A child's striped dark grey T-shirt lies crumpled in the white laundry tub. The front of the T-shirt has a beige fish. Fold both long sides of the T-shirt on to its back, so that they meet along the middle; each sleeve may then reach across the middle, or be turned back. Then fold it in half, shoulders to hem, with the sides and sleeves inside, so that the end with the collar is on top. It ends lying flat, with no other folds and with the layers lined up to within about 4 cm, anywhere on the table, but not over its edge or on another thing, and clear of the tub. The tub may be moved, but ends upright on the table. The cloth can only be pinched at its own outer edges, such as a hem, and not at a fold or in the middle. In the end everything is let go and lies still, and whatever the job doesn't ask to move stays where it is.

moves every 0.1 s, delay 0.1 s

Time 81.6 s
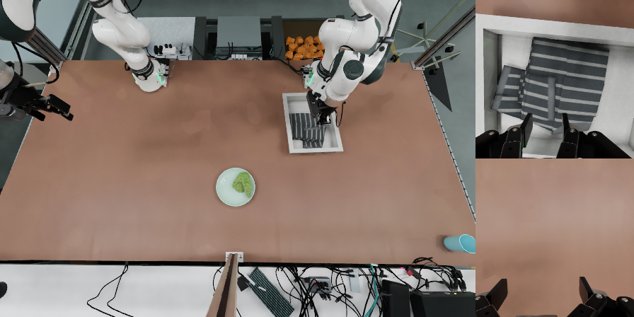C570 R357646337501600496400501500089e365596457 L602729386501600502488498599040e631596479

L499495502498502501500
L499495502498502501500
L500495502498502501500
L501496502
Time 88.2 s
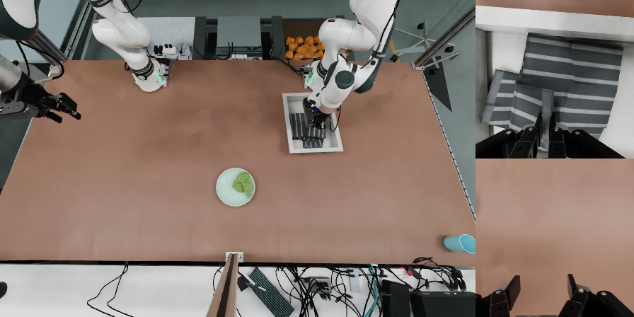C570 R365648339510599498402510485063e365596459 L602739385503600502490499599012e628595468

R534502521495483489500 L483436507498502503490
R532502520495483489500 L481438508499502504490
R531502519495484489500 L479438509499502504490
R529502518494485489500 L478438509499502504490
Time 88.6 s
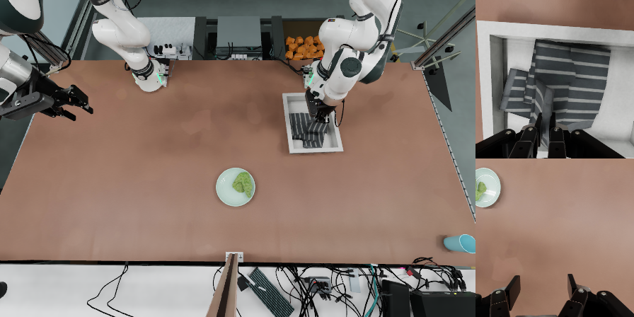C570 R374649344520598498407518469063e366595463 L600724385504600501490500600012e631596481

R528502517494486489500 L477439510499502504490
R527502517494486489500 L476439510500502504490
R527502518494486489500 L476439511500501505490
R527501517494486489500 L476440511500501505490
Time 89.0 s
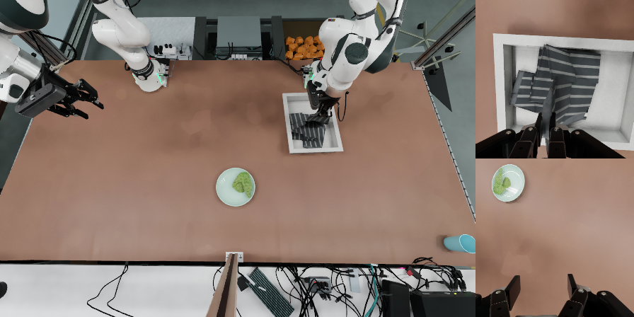C570 R382650347529596498414525455063e366595467 L597710384504600500492500600012e634597488

R527501517493486489500 L475440511500501505490
R527501517493487489500 L474439512500501504490
R527501517493487489500 L473440512500501504490
R527500517493488489500 L472440513500502505490
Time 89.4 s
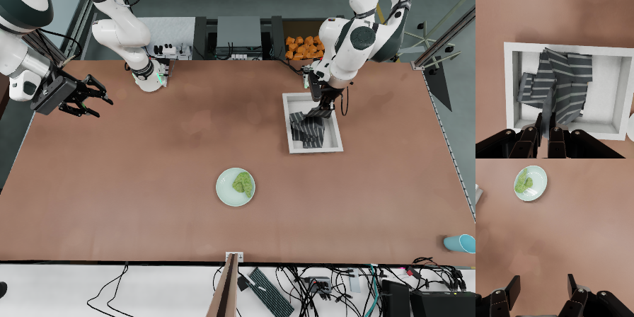C570 R390651351538593499424530443063e366595470 L594696384504600500492500600012e635598492

R527500517492488489500 L471440513500502505490
R526500516492488490500 L472441514500502505490
R526500516491488490500 L471441515500502505490
R526500516491488489500 L470441516500502505490
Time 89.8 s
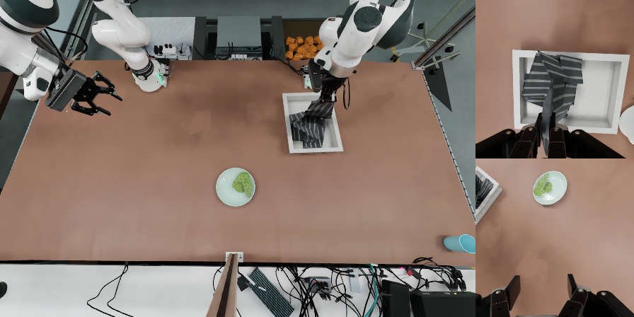C570 R397652354545589500434533432063e365595474 L589682384504600500493500600012e635599493

R526499516491489489500 L469442516501502505490
R525499516491489489500 L469442516501502505490
R525499517491489489500 L468442515501502505490
R525499516491489489500 L468443514502503505490
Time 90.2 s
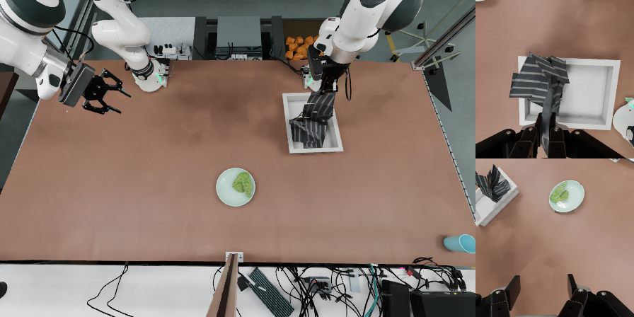C570 R404653357553585500446533423063e365595477 L584668384504600499493502600012e635599492

R526499516491489489500 L466444513502503504490
R526499516490489489500 L463446512503503504490
R526499516490490489500 L462448512503503504490
R526499517489490489500 L459450512503503504490
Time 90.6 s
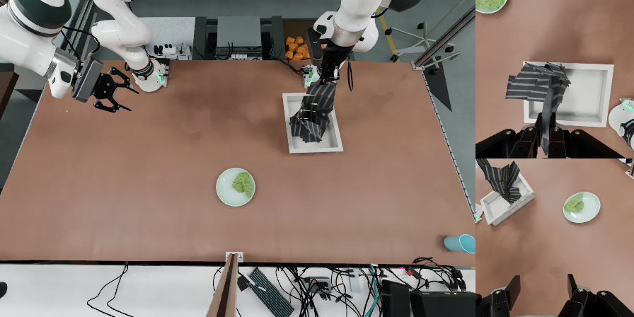C570 R412654360560580501458532415063e364595480 L579655385504600497494503600012e634598490

R526499517489490489500 L457450512503503504490
R525498517489491489500 L457452513503503504490
R525498517489491488500 L455452514504503504490
R525498517488491488500 L453453514504504504490
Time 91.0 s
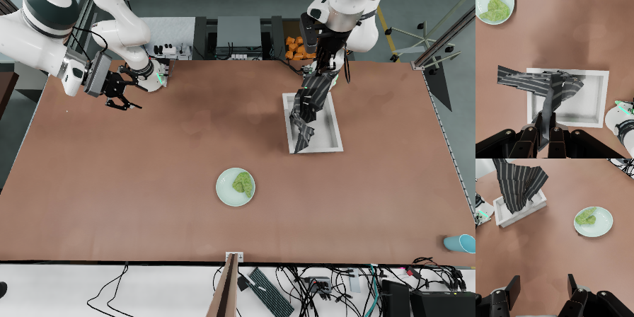C570 R419655364566575501470527408063e363596482 L571643384504600497494503600012e631596484

R525498517488491488500 L453454515504504504490
R525498517488492489500 L451454515503504504490
R525498517488492488500 L451454516503504504490
R525497516488492488500 L452454516503504504490
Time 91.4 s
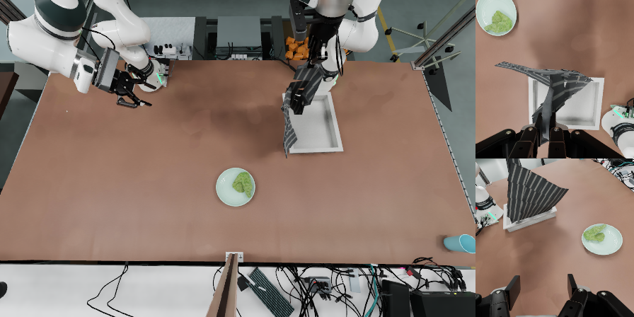C570 R427656367573569501482520404063e362596485 L560634384503600497495503600012e627595477

R524497516488492488500 L453454516503504504490
R522497515489492489500 L456455515503504503490
R520497514490493490500 L461459515503504503490
R517496513491495491500 L467463514502504502490
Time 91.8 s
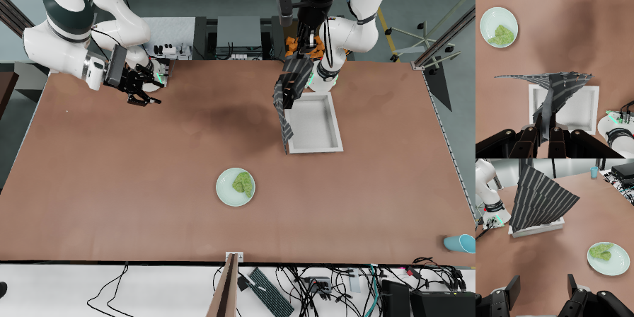C570 R434657371579562501492512401063e361597487 L549624385502600498495502600012e621595468

R511495509493497493500 L477471514502504502490
R509494509494498494500 L481473514501504501490
R508494508494498494500 L485475514500504501490
R508493507494498494500 L486475515500503500490
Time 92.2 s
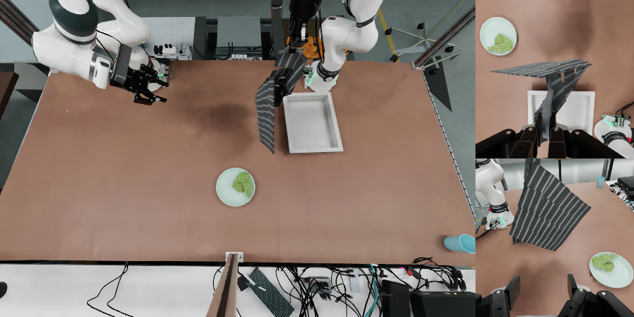C570 R438658373581559502497507400063e360597487 L542619385500600500496500600012e617596460

R507494507495498494500 L487476516500503500490
R507494507496499494500 L487478516500504500490
R506494506496499495500 L488479515500504500490
R506494506496499495500 L488479515500504500490
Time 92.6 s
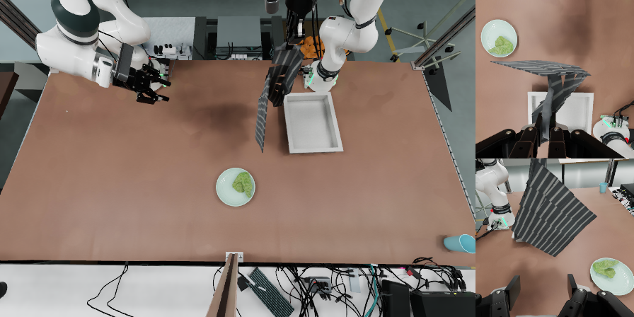C570 R439658374582557503500504400063e360597487 L539616385500600501496499600012e615597456

R506494506496499495500 L489479516499504501490
R505494505496500495500 L491481516499504501490
R503494504497500496500 L494483517499504501490
R502493504497501496500 L496485517500503500490
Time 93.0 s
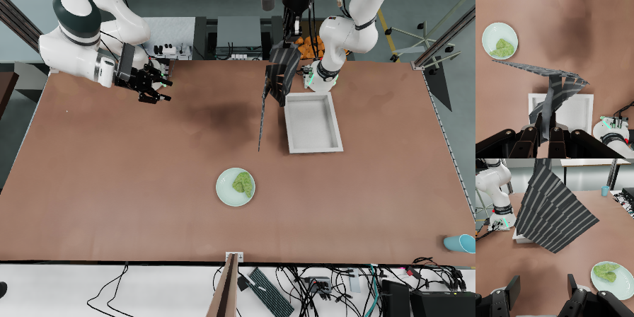C570 R441658374583556503502503400063e359597487 L537615384500600501496499600012e612598453

R501493503497501496500 L497486517500503500490
R501493503497501496500 L497486517499503500490
R500494504498501497500 L497487517499504500490
R500496504 L498488515499503500490
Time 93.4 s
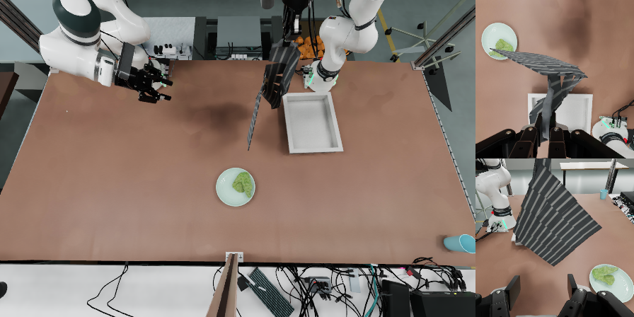C570 R441657374584554502502501400063e359597488 L537613385500600501496499600012e612598452

R500497503 L500492511
L501496505
L502499501
R501501498 L502501500
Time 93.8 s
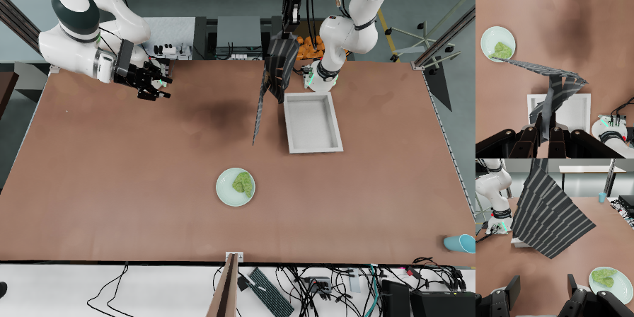C570 R441656376585553501501500400063e358598490 L536611389500600500499500600012e611598453

R501502497 L502501500
R501501498 L502501500
R501501498 L502501500
R501501498 L502501500
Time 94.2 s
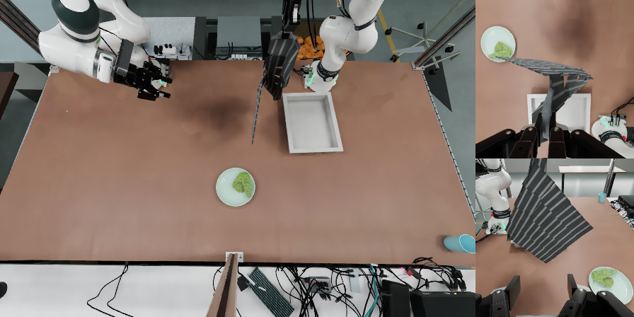C570 R441656376585553501501500400063e358598491 L536611389500600500499500600012e611598453

R501501498 L502501500
R501501498 L502501500
R501501498 L502501500
R501501498 L502501500
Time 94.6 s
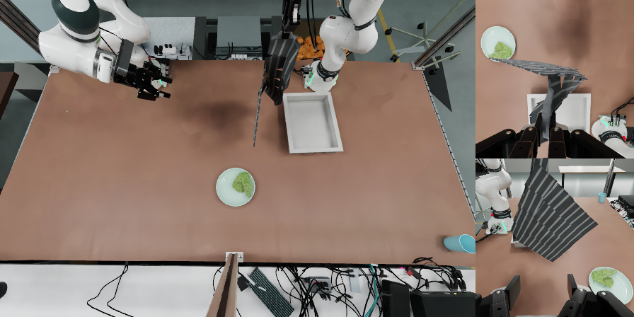C570 R441656376585553501501500400063e358598490 L536611389500600500499500600012e611598453

R501501498 L502501500
R501501498
R501500498
R501499498
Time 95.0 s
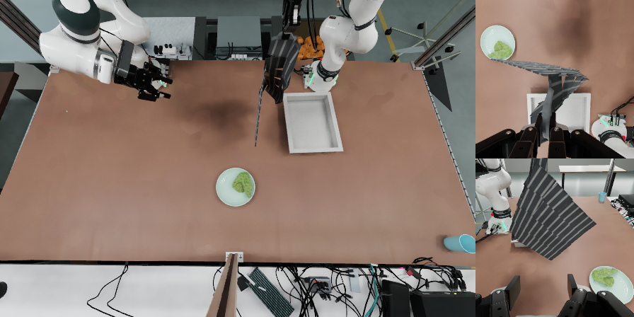C570 R441657376585553501501500400063e358597490 L536611389501600500498500600012e611598453

R501498498
R501498499
R501498499
hold
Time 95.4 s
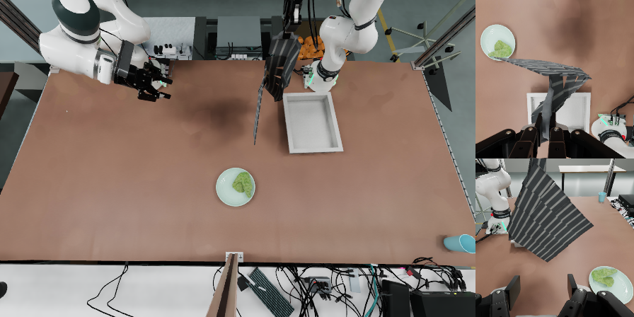C570 R441657375585553501501500400063e358597490 L537611389501600500498500600012e612598453

L498501499
L498500499
L498500499
L498500499
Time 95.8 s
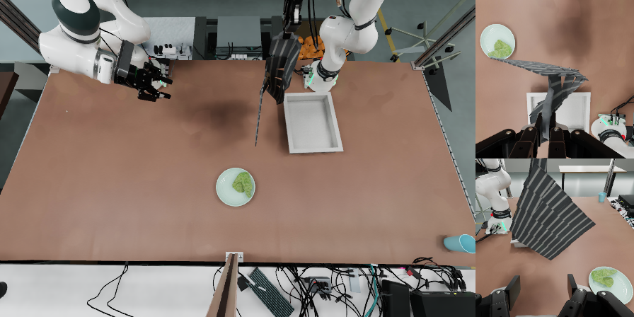C570 R441657375585553501501500400063e358597490 L537611389501600500498500600012e612598453

L498500499
hold
hold
hold
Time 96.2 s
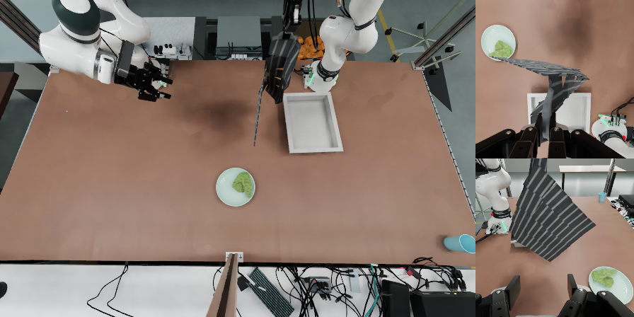C570 R441657375585553501501500400063e358597489 L537611389500600500498500600012e612598453

hold
hold
hold
hold
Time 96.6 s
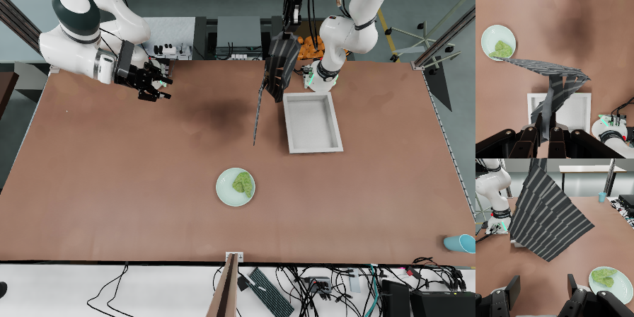C570 R441657375585553501501500400063e358597489 L536611389500600500498500600012e612598453

hold
hold
hold
hold
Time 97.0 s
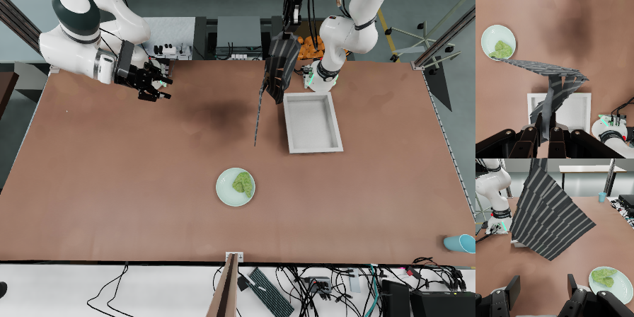C570 R441657375585553501501500400063e358597489 L536611389500600500498500600012e612598453

hold
hold
hold
hold
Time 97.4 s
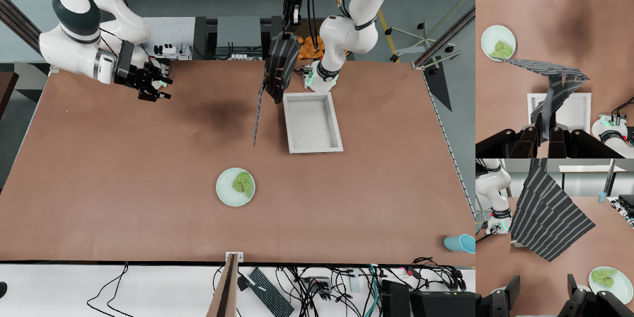C570 R441657375585553501501500400063e358597489 L536611389500600500498500600012e612598453

hold
hold
hold
hold
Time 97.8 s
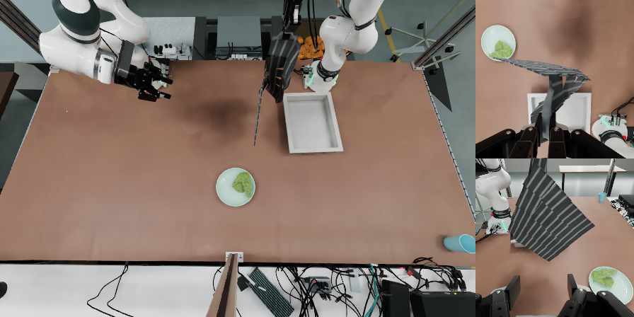C570 R441657375585553501501500400063e358597489 L537611389500600500498500600012e612598453

hold
hold
hold
hold
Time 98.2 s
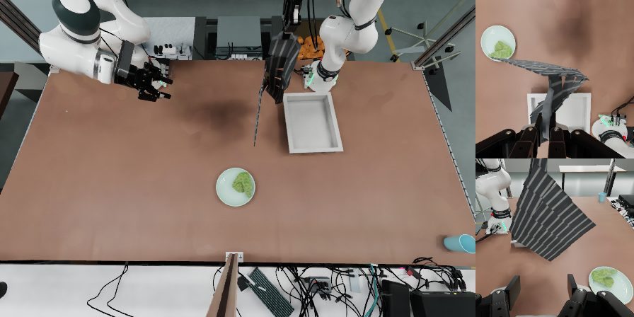C570 R441657375585553501501500400063e358597489 L536611389500600500499500600012e612598453

hold
hold
hold
hold
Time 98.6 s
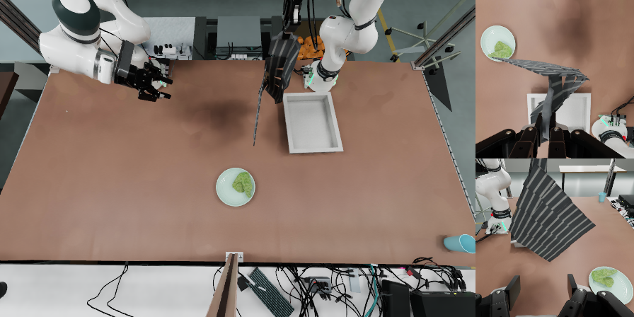C570 R441657375585553501501500400063e358597489 L536611389500600500499500600012e612598453

hold
hold
hold
hold
hold
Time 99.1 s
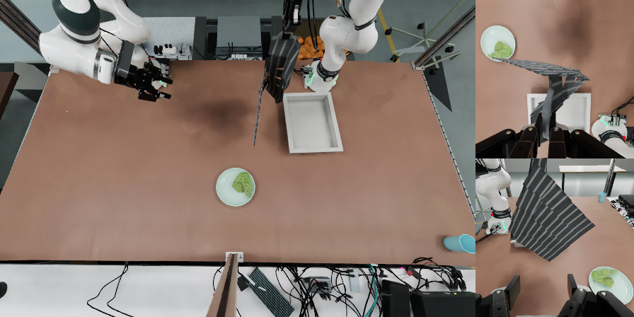C570 R441657375585553501501500400063e358597490 L536611389500600500499500600012e612598453

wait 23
R503502501500498502500 L500500500500508500490
R506503502500497504500 L500500500500516500490
R509505502499496506500 L500500500500523500490
R510507502499495507500 L500500500500526500490
R509510500499495509500 L500500500500527500490
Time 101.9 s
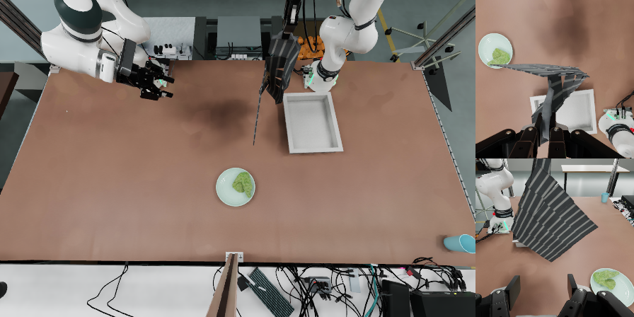C570 R444656376584553502503499400063e359597489 L536611389500600500514500599012e612598453

R508512499500495510500 L500500500500527500490
R507512498500495511500 L500500500500527500490
R508512498500495511500 L500500500500527500490
R509511499500495510500 L500500500500527500490
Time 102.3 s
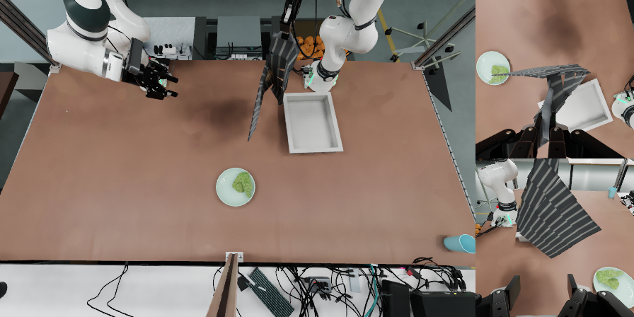C570 R447658378581558505508499400063e360597488 L536611389500600501541499591012e612598453

R509511499500494510500 L500500501500527500490
R512512500499494510500 L500500501499526500490
R515514501499494510500 L500500501499525500490
R522516503500495509500 L500500501499524500490
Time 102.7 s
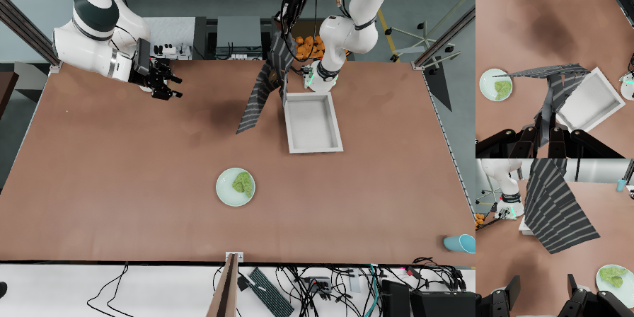C570 R450659378577563509512499401063e362596485 L536611388500600501564500577012e612598453

R528518504500495509500 L501500502500523500490
R534521504499496509500 L502500502500522500490
R536522502498496509500 L502500502499520500490
R529519500498497508500 L502500503499514499490
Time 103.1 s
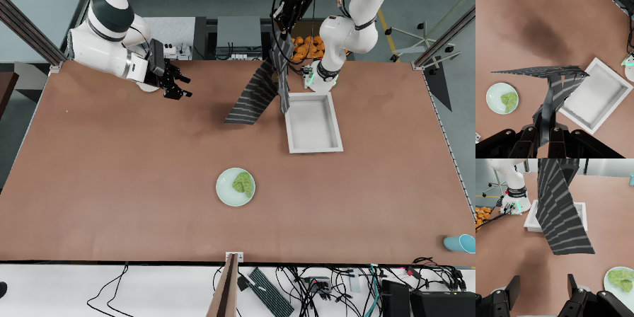C570 R458663382573567513517500402063e364596482 L536611388499600501580500560012e612598453

R525517499498498507500 L501500503499512499490
R520514497498498506500 L502500504499511499490
R518513496498499506500 L502500504499510499490
R516512497498499505500 L502500504499509499490
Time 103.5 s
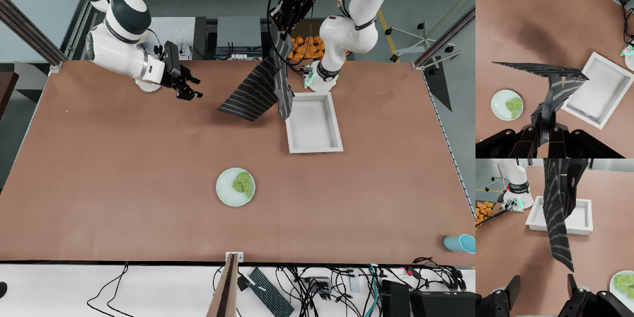C570 R466667383570570515520501402063e366595478 L536611388499600501587500550012e612598453

R514511496498499505500 L502500503499507499490
R512510496498499505500 L502499503499506499490
R511509496498499505500 L502499503499505499490
R511509496497499505500 L502499503499505499490
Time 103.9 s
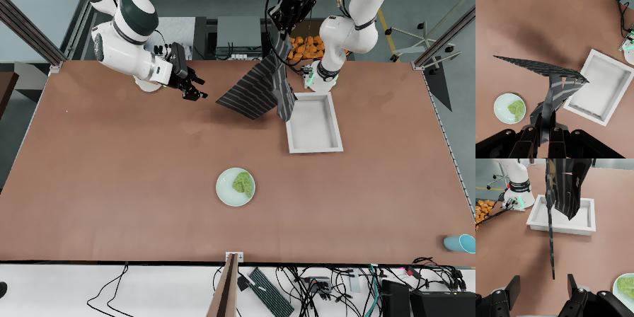C570 R470668384569570516521502402063e368595476 L536611388499600501590500544012e612598453

R511509496497499505500 L502499503499505499490
R510509496497500505500 L502499503499505499490
R507508495498500504500 L502499503499504499490
R504507494498500504500 L502499503
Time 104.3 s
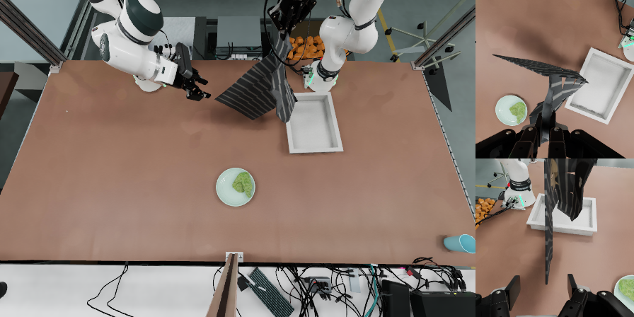C570 R473669385568571517522502403063e368595475 L536611388500600501592500540012e612598453

R502506494498500504500 L502499503
R502506494498500504500 L502499503
R501505494497500504500 L502499503
R501505494497500503500 L503500502
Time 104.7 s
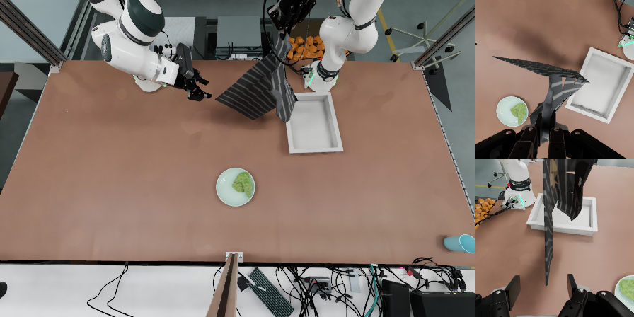C570 R474670385568572517522502403063e369595474 L536611388499600501592500539012e612598453

R502504495498500502500 L504500501
R501503497 L504501500
R500502498 L503501499
R499501498 L502501499
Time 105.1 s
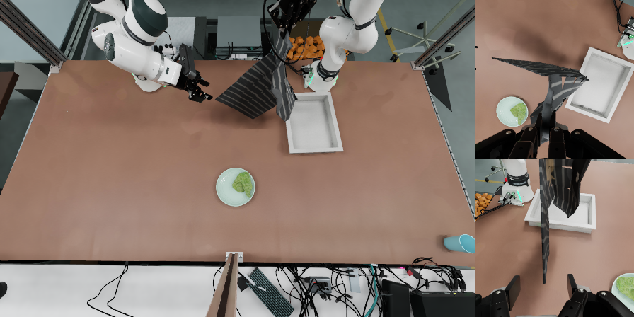C570 R474671384566574515522500403063e369595473 L536611389500600501592500538012e612598454

hold
hold
L500500498
L500499498
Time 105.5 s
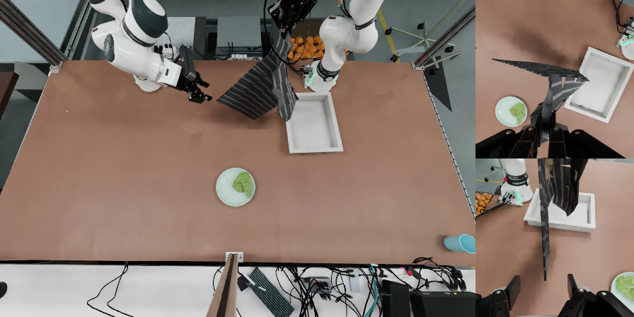C570 R474671383566574515522500402063e369595473 L537611389500600501592500538012e613597454

L500499498
L500499498
hold
hold
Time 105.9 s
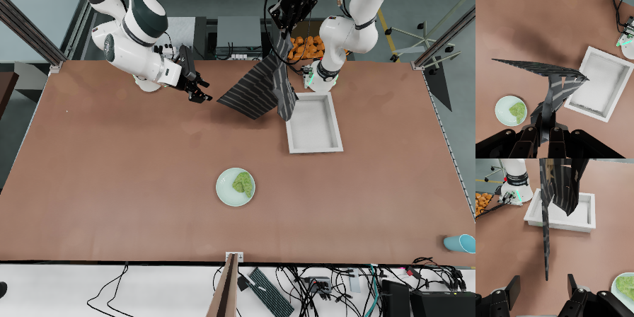C570 R474671383566574515522500402063e369595473 L537611389500600500592499538012e613597454

hold
hold
hold
hold
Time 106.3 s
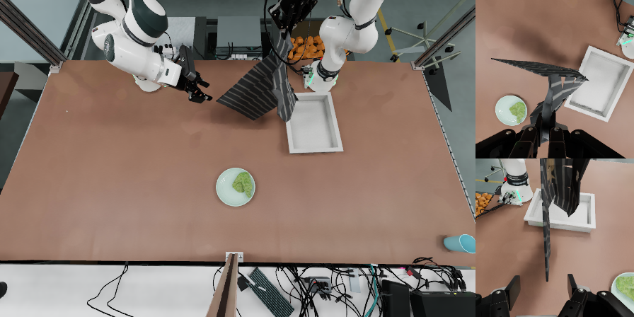C570 R474671383566574515522500402063e369595473 L537611389501600500592500538012e613597454

hold
hold
hold
hold
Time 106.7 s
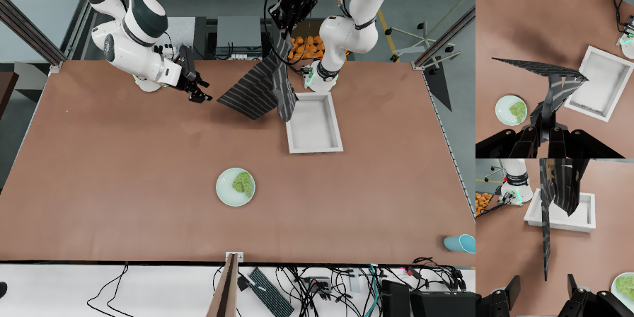C570 R474671383566574515522500402063e369595473 L537611389501600500592500538012e613597454

hold
hold
hold
hold
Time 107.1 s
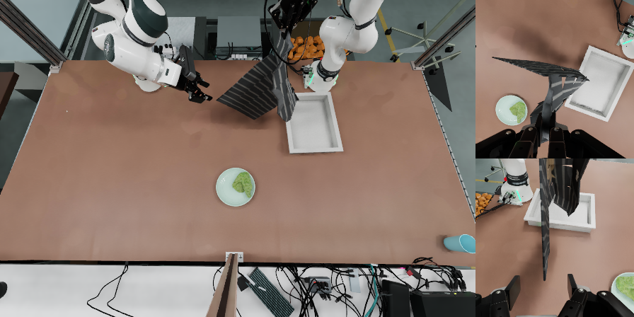C570 R474671383566574515522500402063e369595473 L537611389500600500592500538012e613597454

hold
hold
hold
hold
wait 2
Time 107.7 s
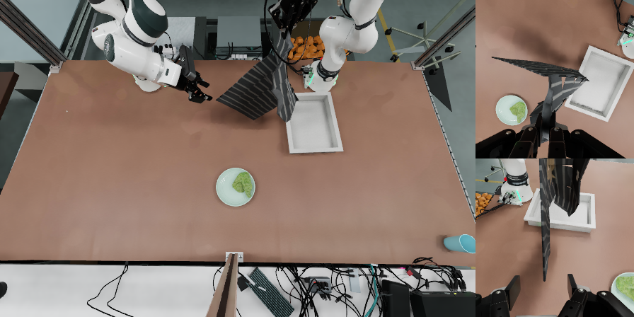C570 R474671383566574515522500402063e369595473 L537611389500600500592500538012e613597454

hold
hold
hold
hold
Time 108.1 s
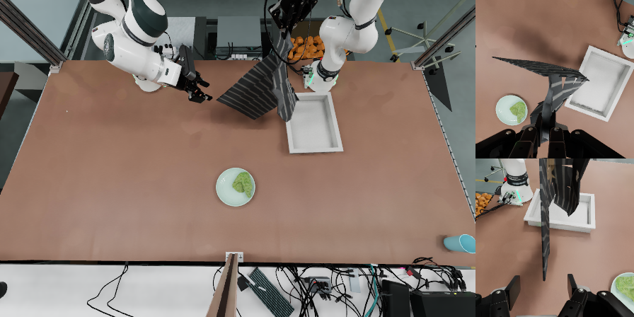C570 R474671383566574515522500402063e369595473 L537611389500600500592500538012e613597454

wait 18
R510510504
R518518507
R524524508500501500500
R522521504
R522520501
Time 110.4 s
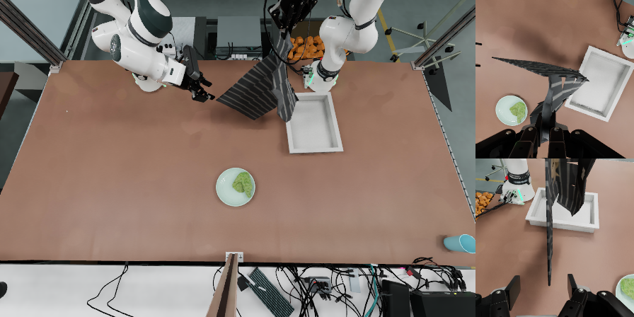C570 R477675387565574515523500403063e370595473 L537611389500600500592500538012e612598454

R521518498
R521517497
R519514496
R517513496
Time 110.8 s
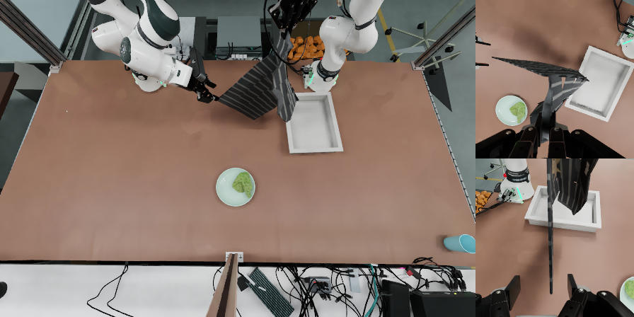C570 R480679388565574515522500403063e371595472 L537611389500600500592500538012e612598454

R516512496
R516511496
R517511496
R517512496
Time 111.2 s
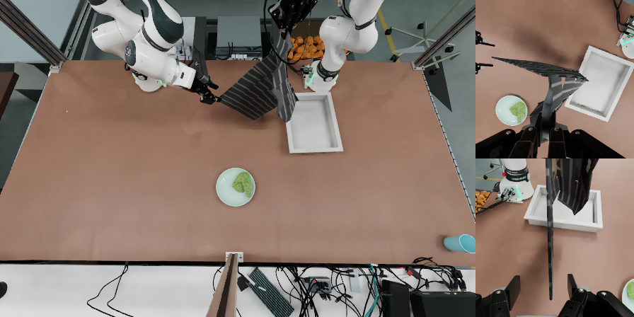C570 R482681388565574515522501402063e372595470 L537611389500600500592500538012e612598454

R516511496
R514509496500501499460
R512507495500501499460
R511505495500501499460
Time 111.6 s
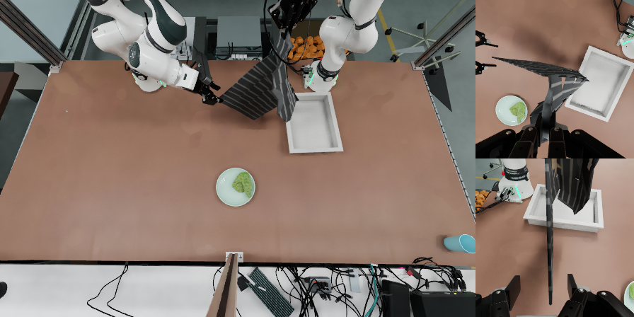C570 R484683389565574515522501402055e373595469 L537611389500600500592500538012e612598454

R511504495500501499460
R511504495500501499470
R511504495500501499478
R509503496500501499489
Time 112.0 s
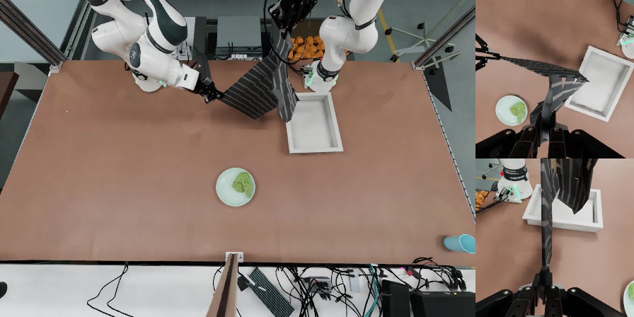C570 R485684389565574515522500402012e373595469 L537611389500600500592500538012e612598454

R507502496500500499489
R505499496500500499489
R503497496
R501497497
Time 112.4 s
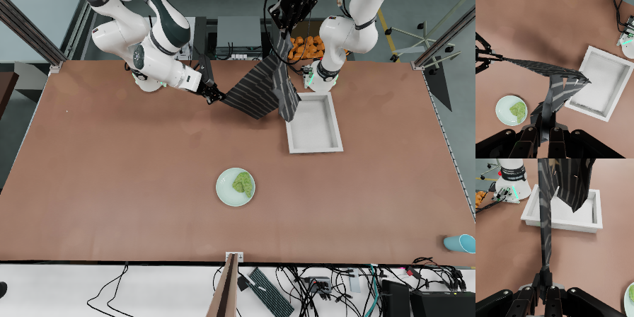C570 R487685388566574514521500402012e374595467 L537611389500600500592500538012e612598454

R500498499
hold
R499499502
R499500502
